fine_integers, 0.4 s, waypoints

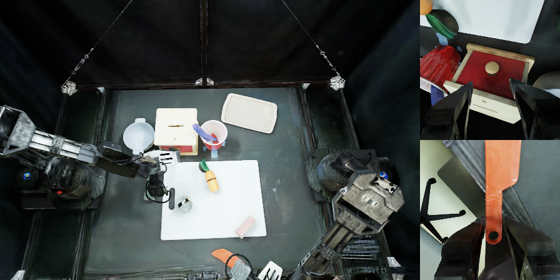R -339 -142 12, 11 14 -98, 80 -59 1, 22. L 75 124 100, 44 -35 -83, 4 93 -37, 50. Camera -239 9 919, 40 -3 -91, -3 -100 1
-33898,-14224,1232,-27311,-13780,-2483,2169,7543,12402,10044,-672,26364,-5163,5040

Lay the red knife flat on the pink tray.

-32035,-14767,5444,-27277,-13723,-2533,0,7552,12398,10047,-671,26364,-5162,4970
